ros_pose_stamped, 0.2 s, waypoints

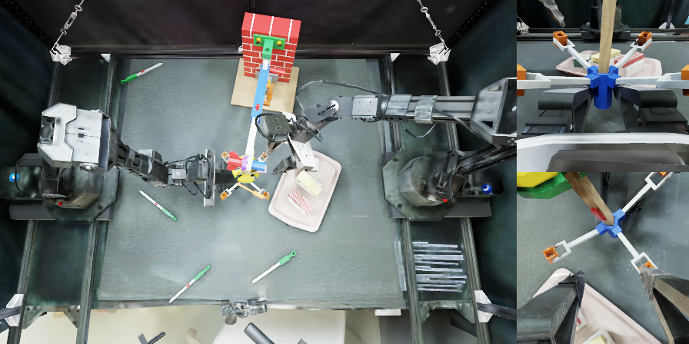R 39 -55 125, -34 61 -71, 94 26 -23, 45. L 14 17 54, -1 -99 -13, -100 1 0, 20. Camera -165 -10 877, 23 -1 -97, -1 -100 1
right_pose: {position: {x: 0.0394, y: -0.0547, z: 0.1250}, orientation: {x: -0.594, y: -0.709, z: -0.136, w: 0.355}}
right_gripper: {position: 0.0455}
left_pose: {position: {x: 0.0138, y: 0.0170, z: 0.0544}, orientation: {x: 0.529, y: -0.533, z: 0.465, w: 0.468}}
left_gripper: {position: 0.0199}

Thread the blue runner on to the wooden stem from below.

right_pose: {position: {x: 0.0392, y: -0.0547, z: 0.1250}, orientation: {x: -0.594, y: -0.709, z: -0.136, w: 0.355}}
right_gripper: {position: 0.0468}
left_pose: {position: {x: 0.0070, y: 0.0212, z: 0.0604}, orientation: {x: 0.529, y: -0.534, z: 0.463, w: 0.469}}
left_gripper: {position: 0.0000}
